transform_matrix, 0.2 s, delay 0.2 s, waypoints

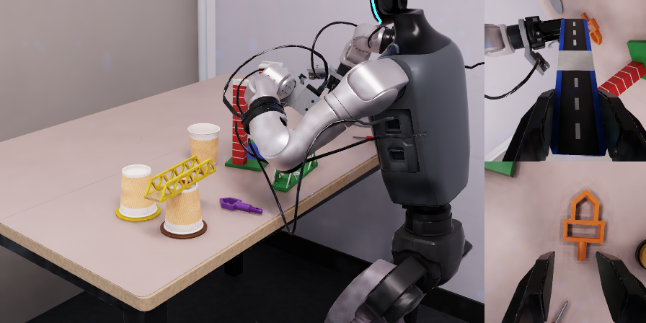R 297 -234 57, 33 23 -92, 52 -85 -3, 37. L 268 -39 156, 28 -87 -41, 37 49 -79, 36. Camera -489 1169 564, 55 -75 -37, -80 -60 1
right matrix: 0.788 0.523 0.325 0.297 0.470 -0.852 0.232 -0.234 0.398 -0.030 -0.917 0.057; gripper: 0.037
left matrix: -0.887 0.372 0.275 0.268 -0.067 0.486 -0.871 -0.039 -0.457 -0.791 -0.406 0.156; gripper: 0.036

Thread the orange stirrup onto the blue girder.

right matrix: 0.818 0.486 0.307 0.296 0.450 -0.874 0.184 -0.244 0.358 -0.012 -0.934 0.051; gripper: 0.038
left matrix: -0.885 0.375 0.278 0.268 -0.069 0.483 -0.873 -0.039 -0.461 -0.791 -0.401 0.156; gripper: 0.024
